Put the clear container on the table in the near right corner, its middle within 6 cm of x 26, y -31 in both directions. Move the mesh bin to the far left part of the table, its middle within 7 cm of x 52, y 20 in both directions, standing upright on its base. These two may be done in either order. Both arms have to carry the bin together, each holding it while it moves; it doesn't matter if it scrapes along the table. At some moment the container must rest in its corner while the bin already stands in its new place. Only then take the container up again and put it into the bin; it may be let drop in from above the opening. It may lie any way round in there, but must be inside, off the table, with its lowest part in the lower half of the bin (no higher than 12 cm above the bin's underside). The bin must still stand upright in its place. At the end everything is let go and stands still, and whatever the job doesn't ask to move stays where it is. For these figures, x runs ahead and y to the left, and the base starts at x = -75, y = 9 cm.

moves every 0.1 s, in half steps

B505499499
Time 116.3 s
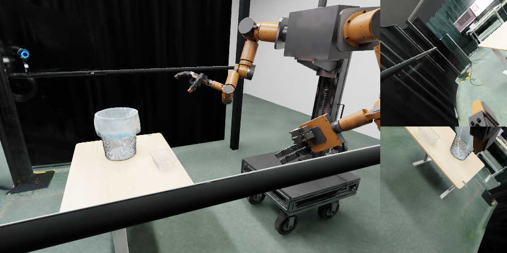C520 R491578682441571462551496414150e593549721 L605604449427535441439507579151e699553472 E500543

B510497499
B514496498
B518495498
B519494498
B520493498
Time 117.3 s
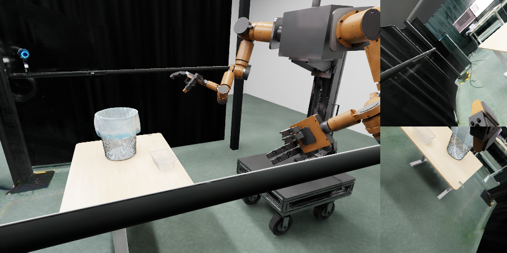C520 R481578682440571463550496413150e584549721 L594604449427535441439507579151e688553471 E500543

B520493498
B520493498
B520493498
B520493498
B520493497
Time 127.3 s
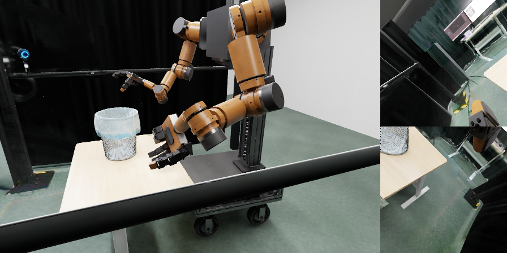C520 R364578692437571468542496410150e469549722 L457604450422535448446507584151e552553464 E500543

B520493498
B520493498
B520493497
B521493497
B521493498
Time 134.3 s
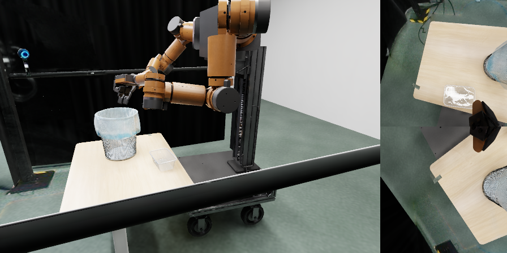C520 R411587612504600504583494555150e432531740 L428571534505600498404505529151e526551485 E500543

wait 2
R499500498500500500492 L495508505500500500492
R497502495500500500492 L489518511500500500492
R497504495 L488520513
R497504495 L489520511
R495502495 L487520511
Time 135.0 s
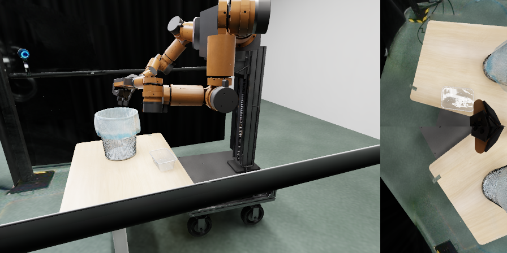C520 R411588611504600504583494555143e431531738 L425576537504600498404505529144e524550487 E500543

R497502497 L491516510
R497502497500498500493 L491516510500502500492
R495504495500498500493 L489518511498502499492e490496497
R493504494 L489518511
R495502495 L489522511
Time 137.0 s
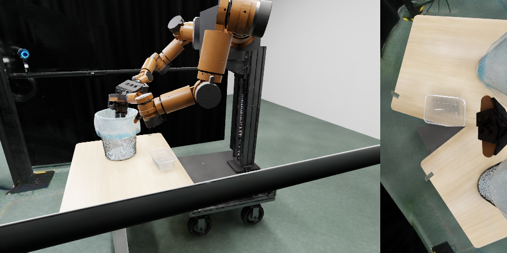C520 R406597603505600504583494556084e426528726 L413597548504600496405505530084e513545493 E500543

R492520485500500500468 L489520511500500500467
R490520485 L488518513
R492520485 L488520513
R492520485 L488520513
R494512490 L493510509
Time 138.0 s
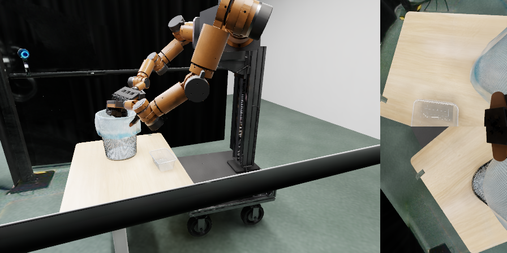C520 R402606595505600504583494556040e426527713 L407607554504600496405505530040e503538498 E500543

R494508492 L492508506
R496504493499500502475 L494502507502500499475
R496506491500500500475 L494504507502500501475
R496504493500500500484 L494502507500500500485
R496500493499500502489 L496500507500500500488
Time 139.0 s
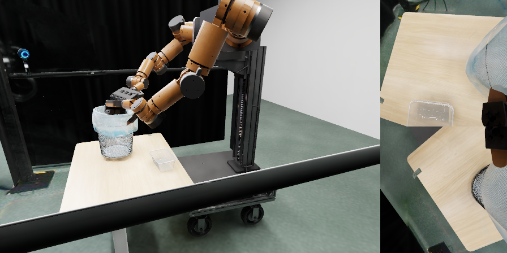C520 R400605592504600504583495556001e426526709 L404605557504600497405505530000e499535500 E500543

R500464500 L502466501e519518476
R500478500 L500480500e510510480
R498494499
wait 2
B501504505
B502509510
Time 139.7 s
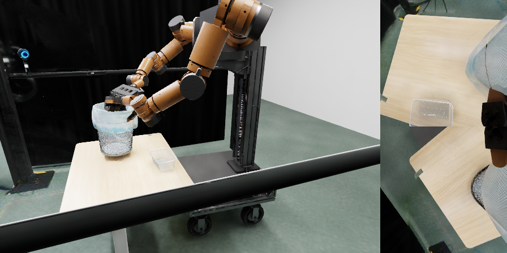C520 R400601592504600504583495556001e424526710 L404601557504600497405505530000e502537497 E500543

B502514514
B503518516
B503520519
B503521521
B503521521
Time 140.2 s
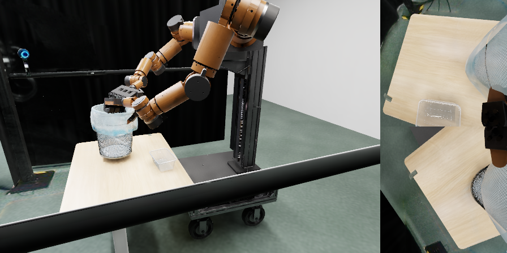C520 R401601583504600504581495558001e422526702 L407601548504600497404505527000e506537491 E500543

B503522522
B503522522
B503522522
B503522522
B503521522
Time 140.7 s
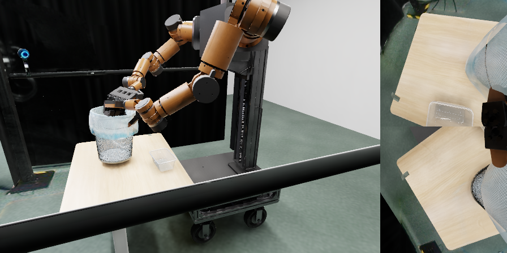C520 R404601570504600504579495562001e420526691 L411601535504600497403505523000e512537483 E500543

B503521522
B503521521
B503521521
B503521521
B503522522
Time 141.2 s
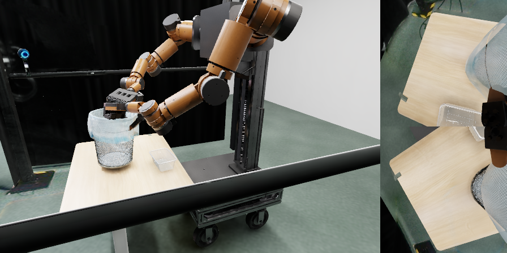C520 R407601558504600504576495565001e418526679 L416601524504600498402505518000e519537475 E500543

B503522522
B503522522
B503522522
B503521522
B504521522
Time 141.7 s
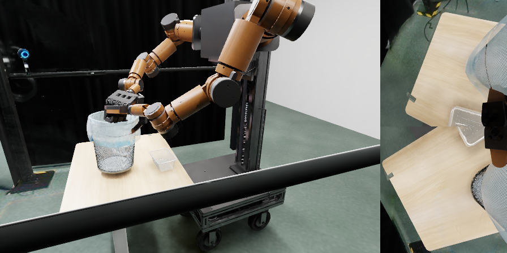C520 R411601545503600504573495568001e416526667 L421601512505600498401505514000e526537468 E500543

B504521522
B504521522
B503521522
B503521522
B503521522
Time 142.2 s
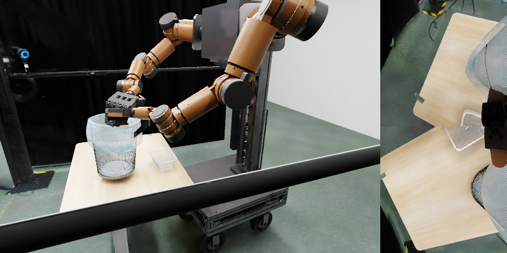C520 R415601533503600504570495571001e415526655 L426601500505600498401505510000e533537461 E500543

B503521522
B503522521
B503522521
B503522522
B503521522
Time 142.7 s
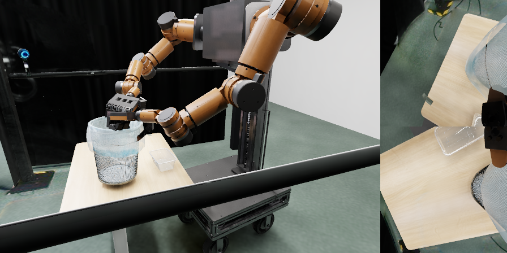C520 R419601521503600505567495574001e414526643 L432601489505600498400505506000e540537454 E500543

B503516517
B502511512
B502507508
hold
hold
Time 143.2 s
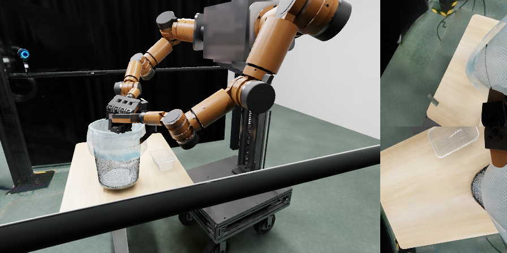C520 R422601514503600505565495576001e414526636 L436601482505600498400505503000e545537451 E500543

hold
hold
hold
R500512500 L500512500
R502524501501502498500 L501524498
R502522501 L500520500501500498500
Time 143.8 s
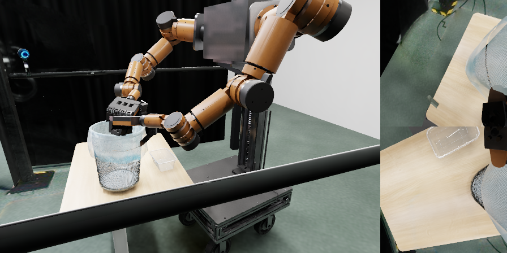C520 R422604514504600505565494575001e415526634 L436605482505600498400505503000e544536451 E500543

R499518502 L500516500
R499518502 L500516500
R501512503502500501539 L503510499501500498539
R500506507502500501539 L505502496501500498539
R504484516500500500531 L515484490500500500531
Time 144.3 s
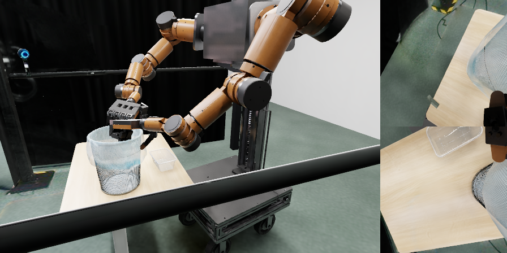C520 R422607516503600506565494575046e416527635 L437606481506600499400506503045e543535450 E500543

R508466526500500500514 L523466488499500502514
R506436525498500499507 L522440487499502502507
R505410519 L521416489
R506414532499500497540 L530422478
R514426546499500497540 L540430473
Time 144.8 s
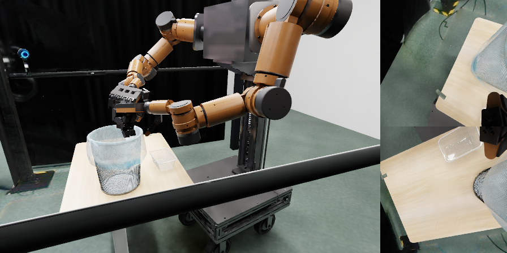C520 R424587524502600505565495576092e412529650 L444587477506600500400506504058e557544441 E500543

R535444535499502497540 L546444451e551514428
R542472516499500495540 L527474463e529504452
R554470514500500496533 L528476458
R568452520500500500517 L543454440
R583452522 L548452428
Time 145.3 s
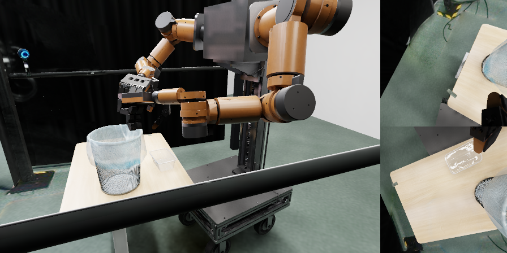C520 R437575530503600505566494575150e415533657 L455575464506600500400506504058e566545426 E500543

R572450520 L548454428
R575448519 L547454430
R545470511 L525476462
R513492501 L505498491
R500500500
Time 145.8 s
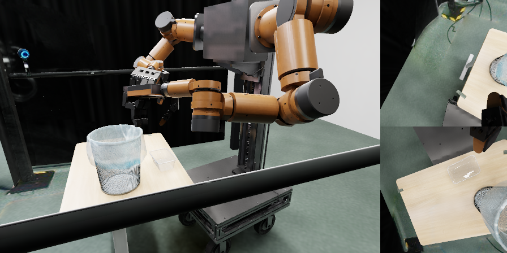C520 R449567532503600505565494576150e414532654 L462568453505600499400505503058e573544415 E500543

hold
hold
R505506499502502497500e501500494
R520522498506506490500e506504483
R537542497512510484500e514506469
R554560496515514479500e521508454
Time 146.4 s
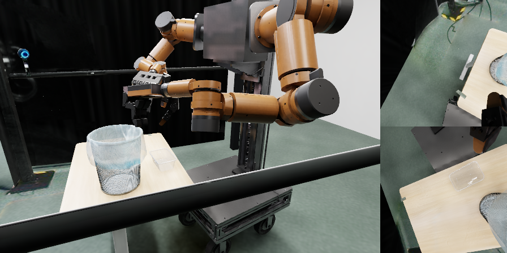C520 R454575532514598511569482570150e417533649 L462568453505600499400506504058e573544415 E500543

R567574498520518475500e525506443
R571584506525522478500e533504434
R573586511526526481500e542502427
R567586517525528485500e547500423
R552582522524530496500e551494423
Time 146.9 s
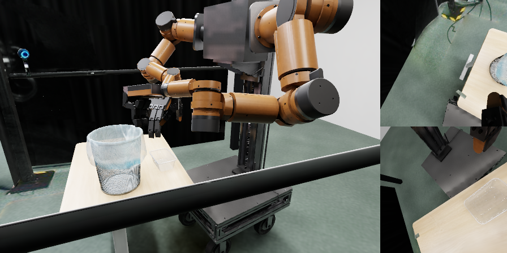C520 R472598535538589527578454542150e427533630 L462568453505600499400506504058e573544415 E500543

R538572526521532504500e558490423
R521556527514532511500e560488429
R499538525507532519500e559484438
R484522518504530524500e559482445
R478506513499526525500e555482452
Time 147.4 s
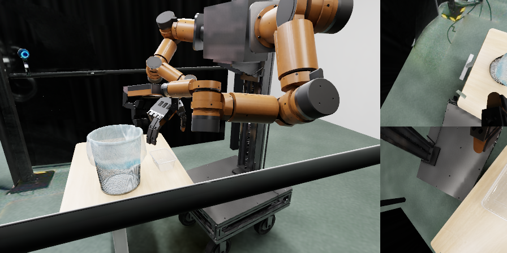C520 R472611542533591523593464510150e443530613 L462568453505600499400506504058e573544415 E500543

R475492506493522524500e546482463
R476484502492516521500e538486472
R481484500495510516500e528488482
R488490500497506510500e516494489
R496496500e507498497
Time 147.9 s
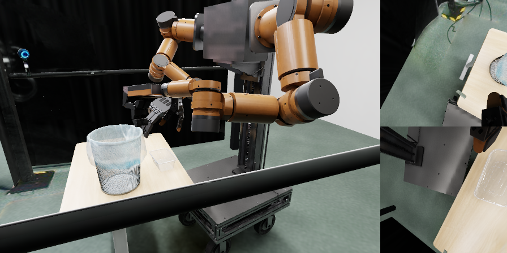C520 R467608543522597515598478500150e451527607 L462568453505600499400506504058e573544415 E500543

hold
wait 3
R500510500
R500522500
R502528501
R502528501
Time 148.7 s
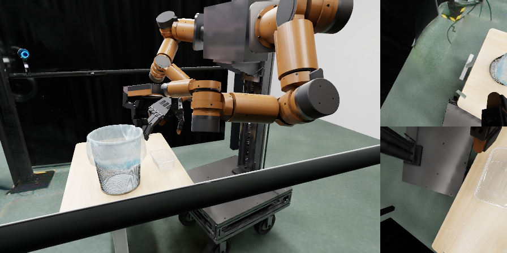C520 R467612543521597515598478500150e453528607 L462568453505600499400506504058e573544415 E500543

R500526500e513518517
R500526500e515518518
R501524503
R501522503
R500526500
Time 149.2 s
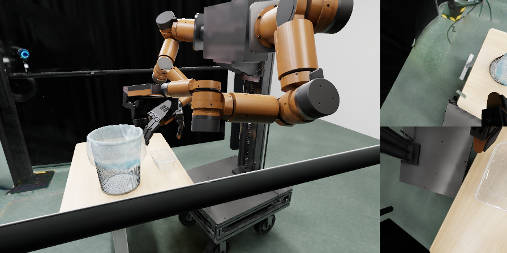C520 R467619543521597515598478500150e458531611 L462568453505600499400506504058e573544415 E500543

R500528500
R501526503
R502526501
R500526500
R500526500
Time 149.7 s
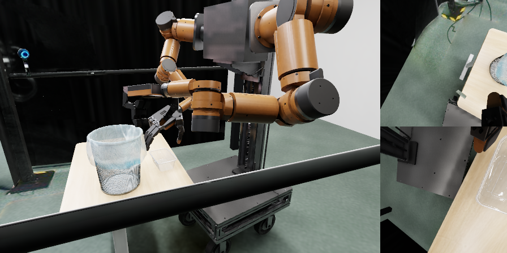C520 R467627542521597515598478500150e463534613 L462568453505600499400506504058e573544415 E500543

R502516501
R502512501490498513500
R496516502479492520500
R504518509489500514500
R505520503500506507500e494558499 Le488544474
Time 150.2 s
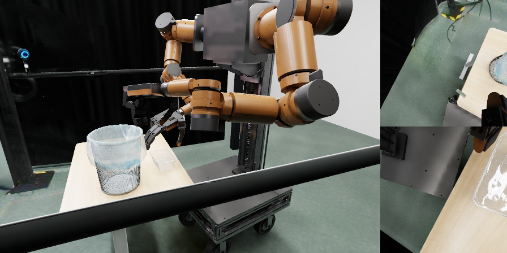C520 R467629543512599506599487505150e469540620 L463567454506600500400506504058e573544414 E500543

R504534498e489564491 L499504497e487552471
R502534497e492560490 Le484546472
R501532498e492552493 L500494500e484538472
R501530498e497536498 L500488500e487522478
R501530498 L500486500
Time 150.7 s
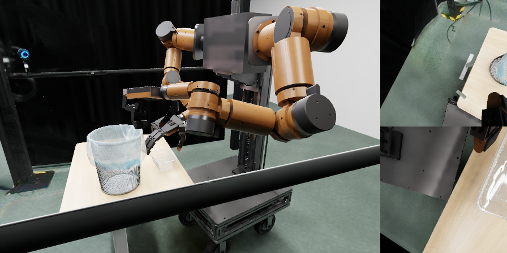C520 R467637543512599506599488503150e468553619 L462570453505600499400505504058e570554410 E500543

R500530500e502530501 L500484500e488514481
R500528500 L502478501
R501534498 L500486500
R500530500 L502488501
R500522500 L502486501
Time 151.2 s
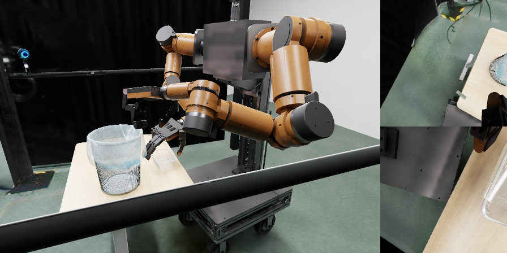C520 R467644543512599506599488502150e468560620 L462570453505600499400505504058e568559407 E500543

R497520498 L502482501
R493528496 L500488500
R492526498 L500488500
R495528497 L500494500
R491524495499500502488 L502490501
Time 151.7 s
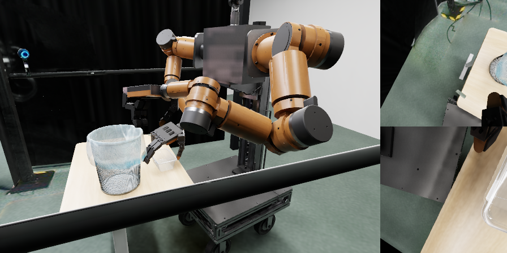C520 R465651542512599506599488503145e468564619 L462569454506600499400506504058e566561404 E500543

R488528493500500500488e503512499 L500494500
R489520496 L500490500
R493510496500500500460 L498494499
R498502499500500500460 L502490501
R500502500500500500471 L502492501
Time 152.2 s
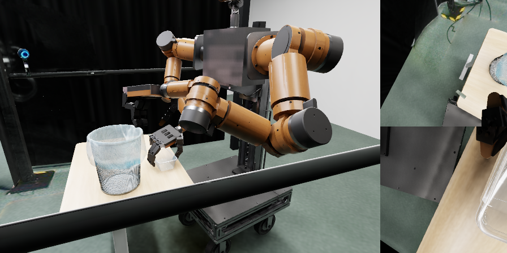C520 R464654541512599506599488503087e468566619 L462568454505600499400506504058e565562403 E500543

R500500500500500500471 L500496500
hold
hold
hold
hold
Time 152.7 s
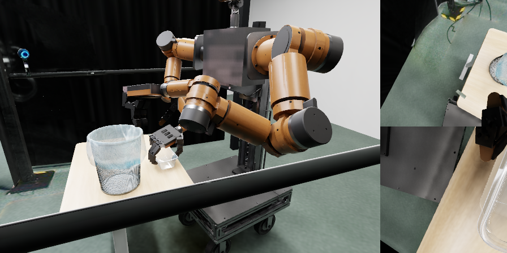C520 R464654541512599506599488503070e468566619 L462568453506600499400506504058e564562403 E500543

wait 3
R498486503
R497472505
R490456517e450488498
R484442530e432488504
R473434549e421490515
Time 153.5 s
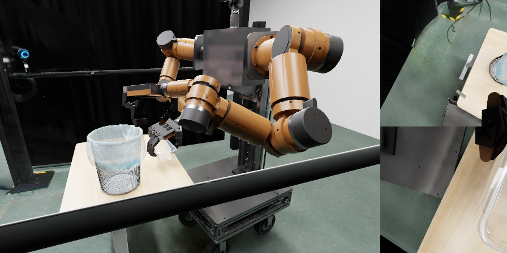C520 R461642547511599506599489503070e454565619 L462568453506600499400506504058e564562403 E500543

R468430565e416490527
R468444560
R473456552
R487478529
R497498505
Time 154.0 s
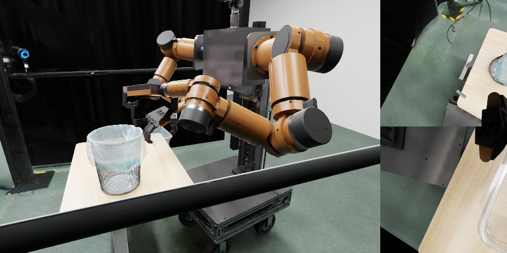C520 R455630559512599506599488502070e439565625 L462568453506600499400506504058e564562403 E500543

hold
hold
R493508512e496506514
R473528545498506496500e483522551
R449550588498514492500e471534599
R432562632500516493500e464534640
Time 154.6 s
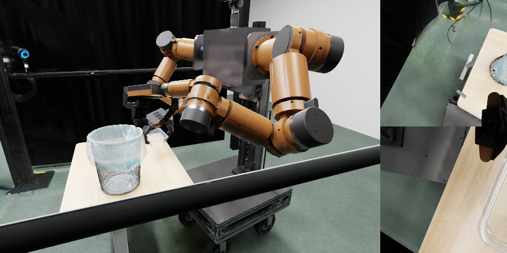C520 R447637572516599503599485497070e434568639 L463568453506600499400506503058e565562403 E500543

R420562669502516497500e464524670
R422548689503514502500e470502683
R424526690504510505500e476480677
R439508673506502506500e479462654
R456496637505500508500e486458615
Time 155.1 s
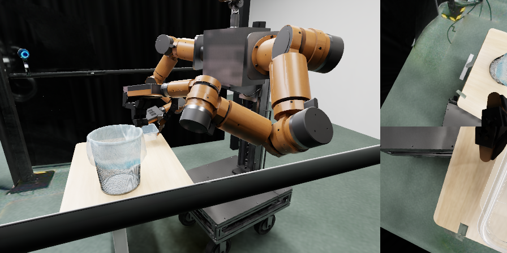C520 R429644617513599503599487489070e427567681 L462568453506600499400506504058e565562403 E500543

R480496584504500505500e495472565
R493500531e497488524
R497500505
hold
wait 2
R503512499
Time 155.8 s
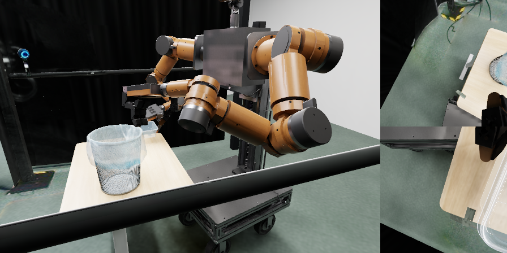C520 R427644625512599504599489489070e427564689 L462568454506600499400506504058e564562403 E500543

R503524499
R502528501
R500528500
R500528500
R502522501
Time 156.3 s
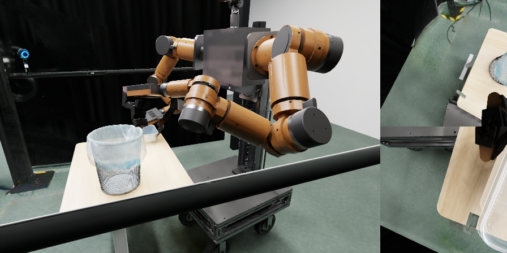C520 R427651625512599504599489489070e430566687 L462568454506600499400506504058e564562403 E500543

R502522501
R500526500
R501516498
R501502498501498498540
R500498500501498498540
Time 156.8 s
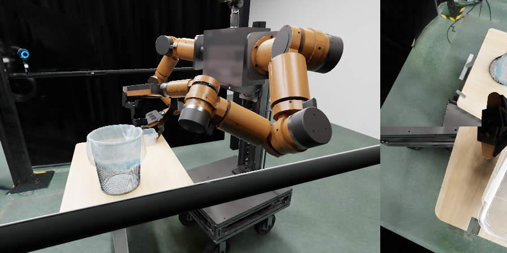C520 R428655625512599504599488490096e431567686 L462568454506600499400506504058e564562403 E500543

R515484507500500500540
R531472511500500500540
R523460509500500500523
R511448504500500500506
R503446502
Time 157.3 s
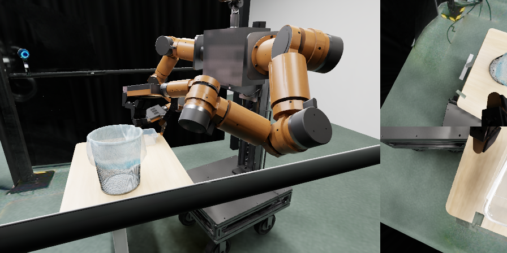C520 R432644627512599505599488490150e430565689 L462568453506600499400506504058e564562403 E500543

R502446501
R500470500
R500496500
Re506500509
hold
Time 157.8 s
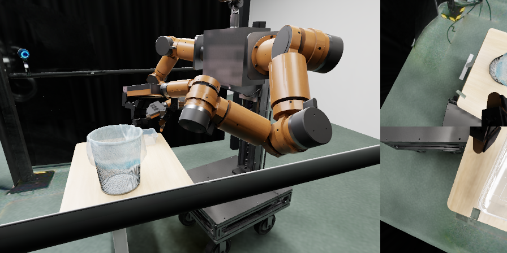C520 R432639627512599504599488490150e429563691 L462568453506600499400506504058e564562403 E500543

hold
hold
hold
hold
R498512503
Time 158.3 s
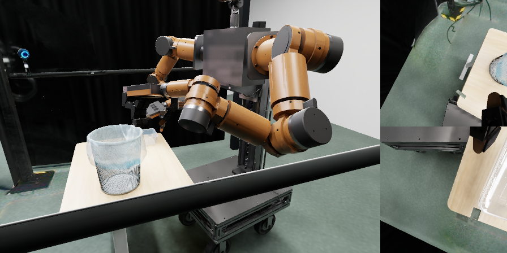C520 R432639627512599504599488490150e429563692 L462568453506600499400506504058e564562403 E500543

R496522507
R495524509
R495526509
R496522507
R496522502
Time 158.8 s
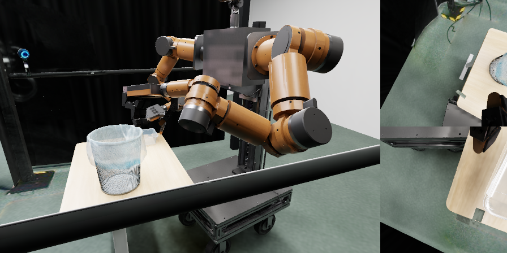C520 R431646629512599504599488490150e430564691 L462568453506600499400506504058e564562403 E500543

R494526499
R492526498
R492524498
R490522497499500502488
R487522494499500502488
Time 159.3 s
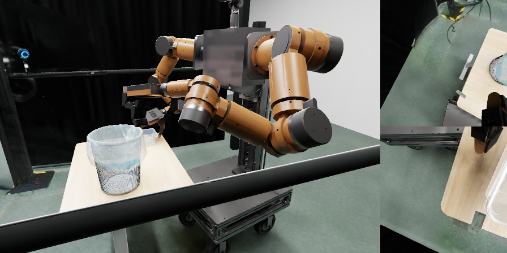C520 R428652628512599504599489490139e431566690 L462568453506600499400506504058e564562403 E500543

R489518496
R495508497500500500460
R498502499500500500460
R500500500500500500471
R500500500500500500471
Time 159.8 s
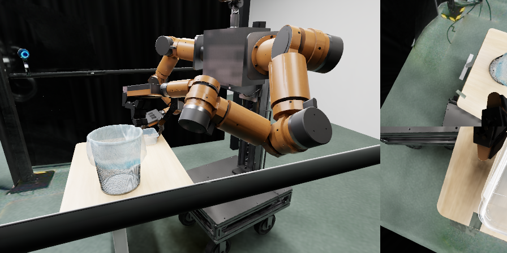C520 R427654627512599504599489490071e431566689 L462568453506600499400506504058e564562403 E500543

hold
hold
hold
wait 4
R500486500
R500472500
